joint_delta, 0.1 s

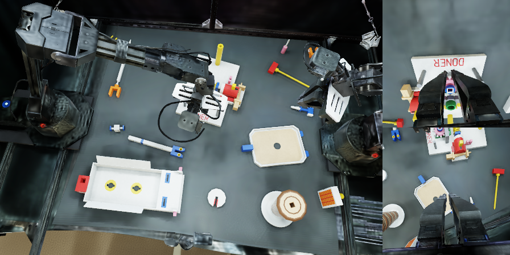R joints 0 -46 46 -12 59 25, 33 -234 211, 18 51 -84, 94 -34 0, 3. L joints 7 24 1 0 63 109, 61 19 52, 0 -2 -100, 23 97 -2, 5. Camera -305 21 802, 38 2 -93, 9 -100 1

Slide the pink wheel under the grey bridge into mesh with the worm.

R500500500500500500499 L503514497500498504499
